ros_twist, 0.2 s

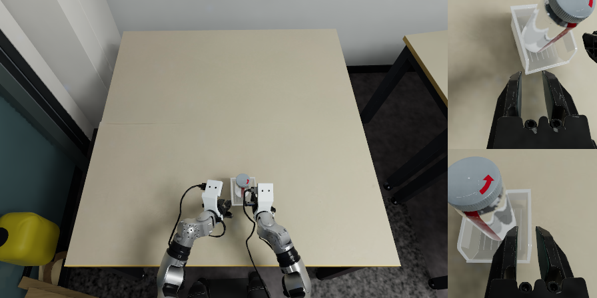R 444 -105 83, 85 6 -53, 1 -100 -10, 17. L 414 3 95, 63 -40 -66, -24 -91 33, 21. Camera 79 6 1070, 49 0 -87, -3 -100 -1

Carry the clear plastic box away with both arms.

right_twist: {linear: {x: -0.013, y: -0.001, z: 0.010}, angular: {x: 0.00, y: 0.00, z: 0.00}}
right_gripper: {position: 0.018}
left_twist: {linear: {x: -0.008, y: 0.006, z: 0.008}, angular: {x: 0.00, y: 0.00, z: 0.00}}
left_gripper: {position: 0.021}
